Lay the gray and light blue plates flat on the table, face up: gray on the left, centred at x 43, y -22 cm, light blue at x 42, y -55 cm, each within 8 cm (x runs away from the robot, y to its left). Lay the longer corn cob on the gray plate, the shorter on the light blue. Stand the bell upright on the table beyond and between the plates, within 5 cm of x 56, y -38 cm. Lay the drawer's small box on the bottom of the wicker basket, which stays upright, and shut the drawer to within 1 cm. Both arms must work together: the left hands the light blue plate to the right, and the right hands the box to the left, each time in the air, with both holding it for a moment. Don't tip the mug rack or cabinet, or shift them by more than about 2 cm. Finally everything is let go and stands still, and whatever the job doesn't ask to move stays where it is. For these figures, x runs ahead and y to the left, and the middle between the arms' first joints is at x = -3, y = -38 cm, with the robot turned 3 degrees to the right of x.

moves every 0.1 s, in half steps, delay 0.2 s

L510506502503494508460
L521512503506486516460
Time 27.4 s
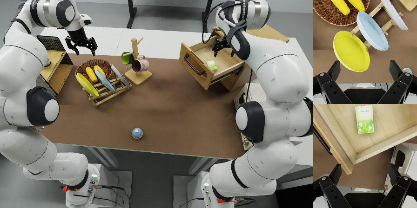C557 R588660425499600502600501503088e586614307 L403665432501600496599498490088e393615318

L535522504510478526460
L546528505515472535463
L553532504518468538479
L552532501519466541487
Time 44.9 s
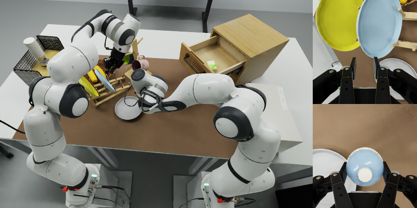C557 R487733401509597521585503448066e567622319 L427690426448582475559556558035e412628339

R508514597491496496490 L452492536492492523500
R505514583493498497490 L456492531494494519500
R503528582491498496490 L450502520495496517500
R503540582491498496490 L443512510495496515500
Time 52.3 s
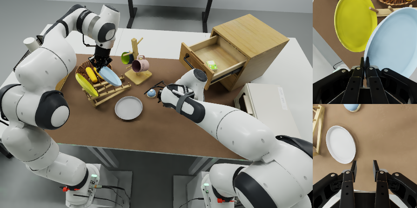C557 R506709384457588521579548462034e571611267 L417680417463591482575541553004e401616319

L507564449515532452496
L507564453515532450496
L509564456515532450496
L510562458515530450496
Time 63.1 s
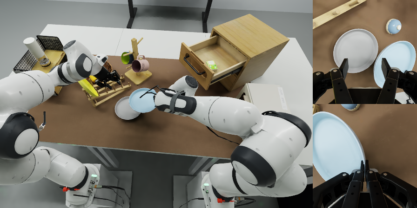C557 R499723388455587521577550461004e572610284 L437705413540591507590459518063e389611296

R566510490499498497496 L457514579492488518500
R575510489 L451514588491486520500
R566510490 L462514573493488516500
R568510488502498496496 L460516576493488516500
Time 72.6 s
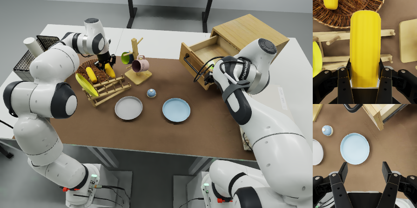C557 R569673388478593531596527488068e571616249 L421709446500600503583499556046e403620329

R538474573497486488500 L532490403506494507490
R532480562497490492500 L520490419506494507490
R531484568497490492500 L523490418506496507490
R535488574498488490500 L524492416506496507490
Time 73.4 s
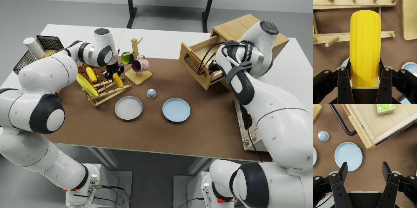C557 R576666402483594531598518497068e575611262 L436710427499600504583499556046e400614315

R537498595502488490500 L530496413508496508490
R530498581501490492500 L519494427508496508490
R530500585501490492500 L519504427508496506490
R532500591502490490500 L516514428508494506490
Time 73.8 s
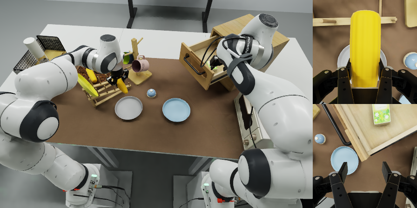C557 R579665410485594531599515501068e577610270 L443711418497600505583500556046e399613309

R535500600503490488500 L521524422508494506490
R528502585503492493500 L512516438507496505490
R528508586503490493500 L505532450507496505490
R529514589503490493500 L498548460507496505490
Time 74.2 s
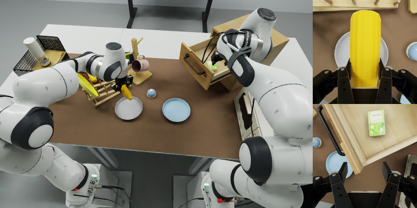C557 R582664418488594532599511505068e580609278 L449715409497600506582499557046e398612305

R531518594504490491500 L496568463507496505490
R524516580502492495500 L493552471506496507490
R521526577501492494500 L492560479506496507490
R519534576502492495500 L490566489506496507490
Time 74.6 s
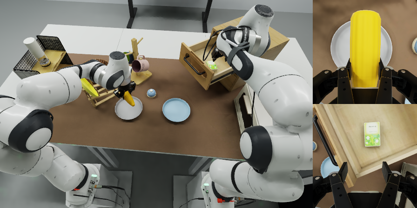C557 R585665426490594533599508509068e582609285 L452723403497600506582499557046e398612304

R518538578502492495500 L488574493507496505490
R516536568502494496500 L487564494505496504490
R512540558502494496500 L489556495504496506490
R510540548 L491546496504496506490
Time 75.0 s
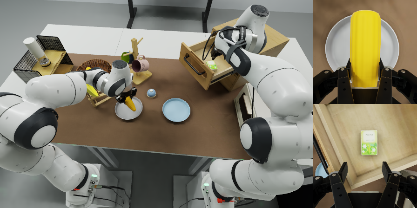C557 R586669433491594533599505511068e584610291 L453734401496600507582499557046e400613307

R506538540 L491538496505496504490
R504536535 L491532496505498504490
R506534531 L491526496505498504490
R505532528 L491520496505498504490
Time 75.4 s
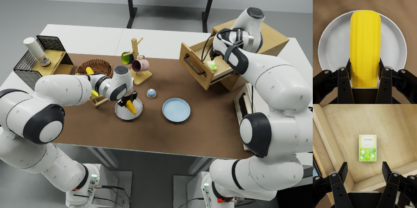C557 R587674437492594533599504513068e585611295 L453742401496600507582499557046e403614311

R506532527 L491516496505498504490
R505532524 L491512496505498504490
R506532522 L491512496505498504490
R506532522 L491512496505498504490
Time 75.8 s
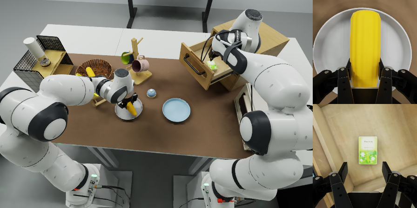C557 R586676439492594533599504513068e586611297 L453746401496600507582499557046e405615313

R505528519 L491508496502498505490
R505524519 L491502496502496505490
R505520518 L491502496502496505490
R505518518 L491500496502496505490
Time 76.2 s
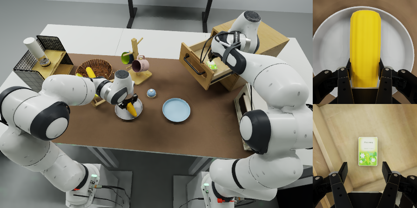C557 R586678439491594533599504513068e586611298 L453748401496600508582499557046e405615314

R505518518 L491500496502498505490
R505518518 L491500496502498505490
R506516516 L491500496
R506512511 L491500496
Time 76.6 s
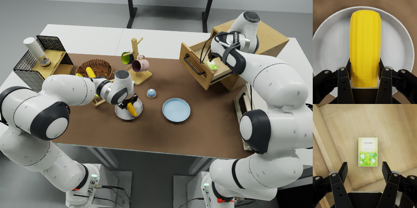C557 R586679440492594533599504514068e586611298 L453748401496600508582499557046e405615314

R506504507 L491500496
R505498504 L491500496
R502492501 L493500495
R500492500 L493498495
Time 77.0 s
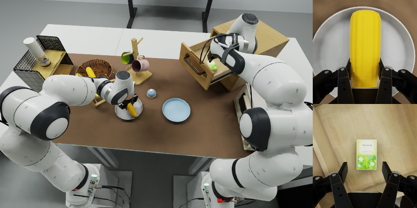C557 R587681441492594533599504514068e587612300 L452748401494599509582500558046e406615314

R498492499 L493498495
R498496499 L493498495
L495498496
L497498497
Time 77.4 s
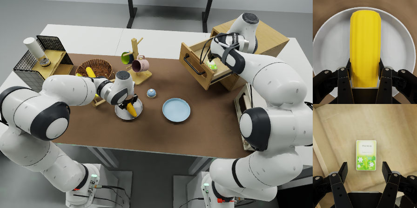C557 R587681442492594534599504514068e587612300 L452748401494599509581500558046e406615314

hold
hold
hold
hold
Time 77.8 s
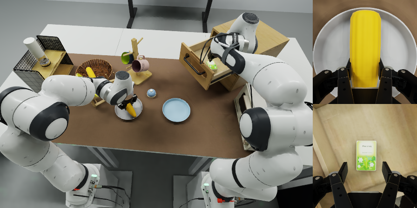C557 R587680442492594534599503514068e587612300 L451748401494599508581500558046e405615314

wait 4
L502498501500500500523
L502498501500500500523
R501526498 L504498502500500500523
R501552498 L504498502501500498517
R501576498 L504468506
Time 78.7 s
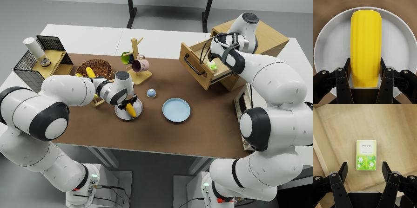C557 R587681442492594534599504514068e587612300 L451749400493599508581501558058e405615313

R501588503 L502438505
R499580506 L501410507
R499568506 L500392509
R499554506 L500386509
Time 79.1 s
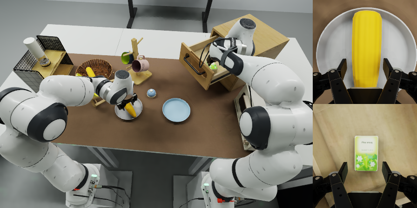C557 R587689440491595531599504514068e587612301 L451745400493599508581501558068e404614312

R498536505 L499416506
R498522505 L494422515501502498496
R497512507 L485426524
R497508507 L480418535
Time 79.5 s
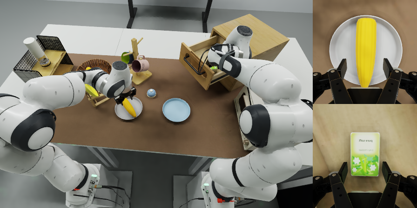C557 R587696440491595531599505514068e588613303 L451730401494599509581500559068e399612305

R497508507 L483434534
R496508505 L471442546
R497506501 L462452557496502498500
L452454570
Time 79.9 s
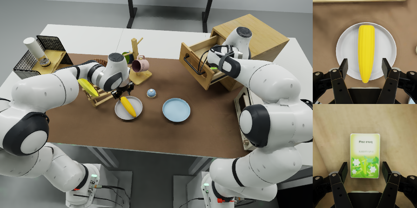C557 R587697441492594533599504514068e588613303 L448720403494599509581500558064e396611302

L463466560
L464474567497504497500
L464482572495504496500
L458484582495504496500
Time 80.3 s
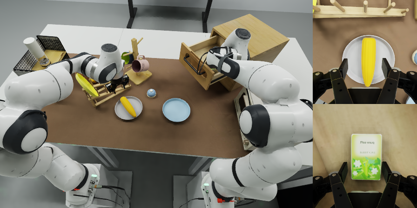C557 R587698441492594534599504514068e588613303 L441713410494599509581500558064e395611302

L467490571495502496500
R503498499498502499460 L466490572493502495500
R501498498498502499460 L464490576493502495500
R499498497499502502460 L459486584493502495500
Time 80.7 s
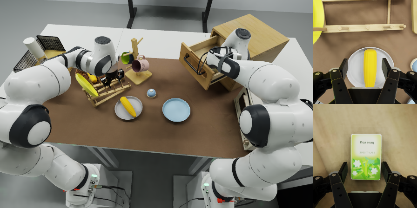C557 R587698441492594534599504514067e588613303 L433710418494599508582500557064e395612305

R498498499499502502460 L468490573495502496500
R498498499499502502460 L465494574495502496500
R498498499499502502460 L460496576494504493500
L452496584494504493500
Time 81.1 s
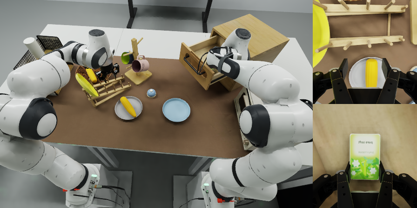C557 R587698441492594534599503514050e588613303 L426707427494600507583501556064e397613311

L462498571496502494500
L457502573496502494500
L454506574496504494500
L445508581494504493500
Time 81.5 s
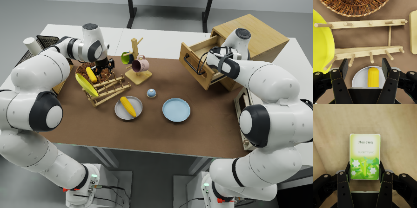C557 R587698441492594534599503513050e588613303 L418705435495600506583501556064e398615316

L457508568495502496500
R498488499 L454514569495502496500
R498478499 L453516571496504494500
R498466499 L444520578496504494500
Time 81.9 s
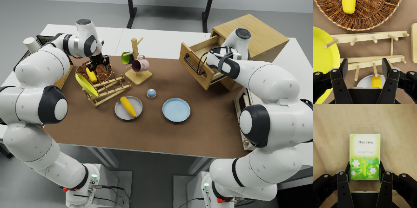C557 R587698441492594534599503513050e588613303 L409705442496600504584501555064e399617323

R498470499 L453518567496504494500
R497462501 L451520568496502494500
R497456501 L448522569496504494500
R497448503 L439524574496504494500
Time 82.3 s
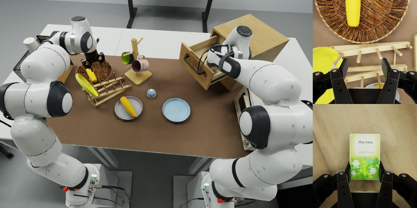C557 R587694441493594534599503513050e587612302 L400707449496600503584501554064e399620329

R497458503 L452522564498504495500
R497454503 L449526567498504495500
R497450503 L448530569499504493500
R496442505 L439532574497504492500
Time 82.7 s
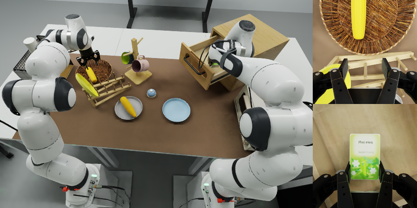C557 R587687441493594534599503513050e587612300 L391709456497600502585502553064e398624337

R498454505 L452528564497502492500
R498452505 L456546561498502495500
R498448505 L460562561498504495500
R497444507 L464574558498504495500
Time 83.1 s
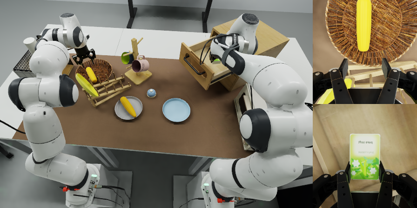C557 R587680441493594534599503513050e586612299 L382711462498600500585501553064e397629344

R495454507 L471564551499504493500
R495460507 L481564544501504494500
R497468507 L492558538502504495500
R497470507 L499556532502502495500
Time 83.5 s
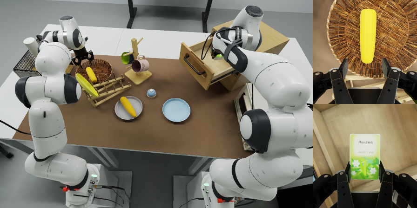C557 R587672440493594534599503513050e586612298 L376719467498600498585503552064e395635350

R499474506 L502552531505502493500
R499478508 L502546529505502493500
R499482508 L501542529505502493500
R499486508 L500538526505502493500
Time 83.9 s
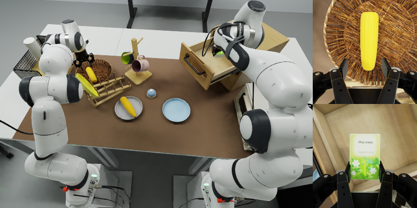C557 R587668440493594534599503513050e586611298 L375725468498600497585503552064e395638353

R499488508 L502536525505502493500
R499488508 L502536525505502493500
R499488508 L503536523505502493500
R499492508 L503532523505502493500
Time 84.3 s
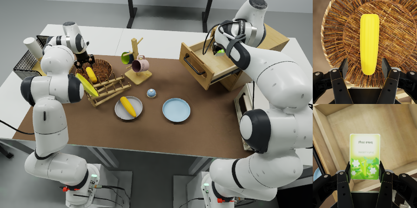C557 R587665440493594534599503513050e586611298 L374729469497600497585504552064e395640355

R499496508 L504526521506502492500
R499500508 L505522519506502492500
R499502508 L505518519506502492500
R499502508 L505518518505502493500
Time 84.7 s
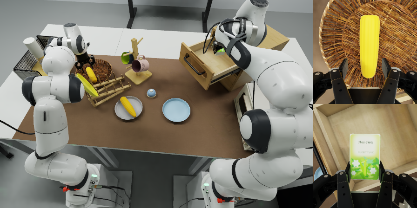C557 R587664440493594534599503513050e586612298 L374731470497600498585504552064e395641355

R498502510 L505518518503502493500
R498502510 L504516515503500493500
R499502508 L503512512
R500502504 L500506509
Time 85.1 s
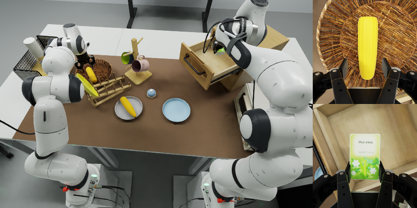C557 R587664441492594533599503513050e586612299 L374732471499600499586502552064e395641356

L501498507
L503496503
L502496501
hold
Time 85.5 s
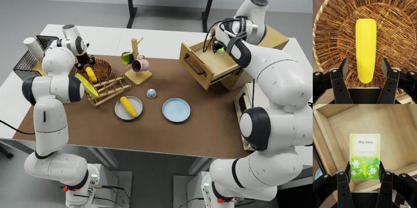C557 R587664442492594533599504513050e587612300 L374733472501600500586499552064e394642357

hold
hold
hold
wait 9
L498518499
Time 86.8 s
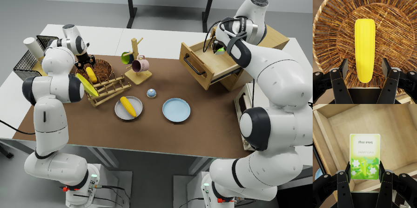C557 R587664442492594533599504513050e587612300 L375733472501600500586499552064e394642357

L498536499
L500560500
L499576502
L502580505
L504578506
L506552507
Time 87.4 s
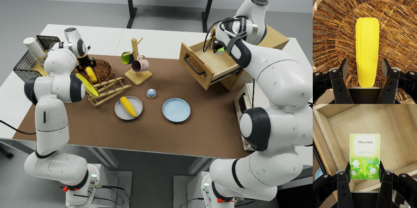C557 R587664442492594533599504513050e587612300 L374740471500600498585501552064e394644358

L506528507
L506508507
L506500507
L507500503504502500460
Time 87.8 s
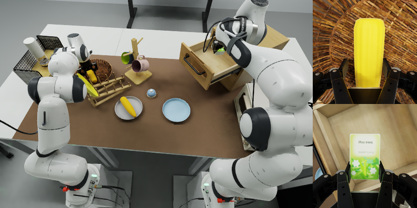C557 R587664441492594533599504513050e587612300 L374749471500600498585501552064e395647360

L505500498503502499460
L504500495500502500460
L502498495500502500460
L502498495500500500460
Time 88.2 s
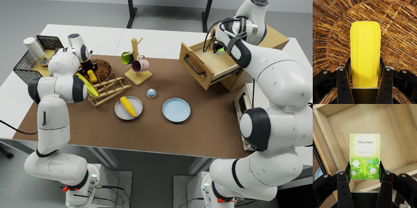C557 R587664441492594533599504513050e587612300 L374749472500600500585500552045e395647360

L500498496500500500460
L499468497500500500460
L498438499
L498394499
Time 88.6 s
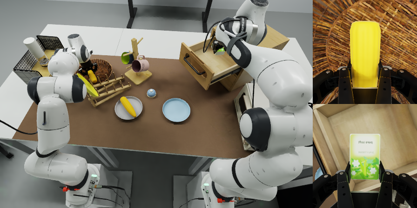C557 R587664441492594533599504513050e587612300 L375749472500600500586500552042e395646359

L498362495
L495388496
L489428495496500505490
L484472497495500507490
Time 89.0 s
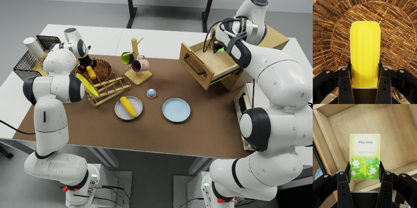C557 R587664441492594533599504513050e587612300 L376736472503600502586497551042e394642357

L483500499492500508490
L483508499492500508490
L482508501494500508490
L484506506497498507490
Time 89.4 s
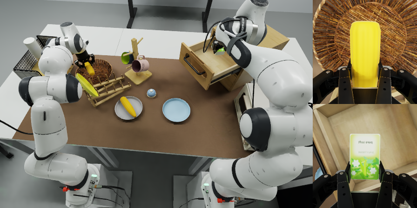C557 R587664441492594533599504513050e587612300 L377728471504600502586496551042e394639354

L488502508498498505490
L494500508
L498498505
L500498504
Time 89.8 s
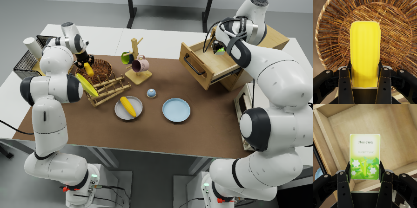C557 R587664441492594533599504513050e587612300 L375730471501600500586499551042e394640355

hold
hold
hold
hold
